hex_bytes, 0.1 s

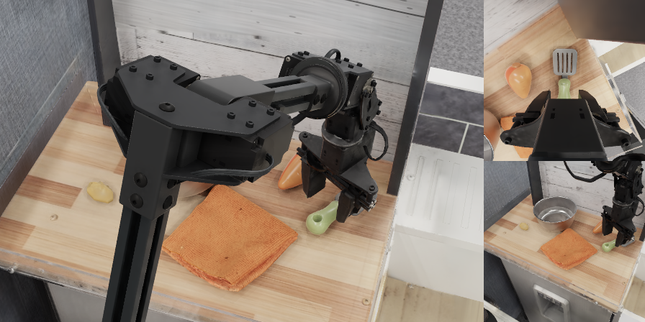R 91 642 507, -1 100 -2, 67 -1 -75, 36. Camera 684, 0 76 65, 100 0 0

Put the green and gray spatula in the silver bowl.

7F98008257F47F280F4FB
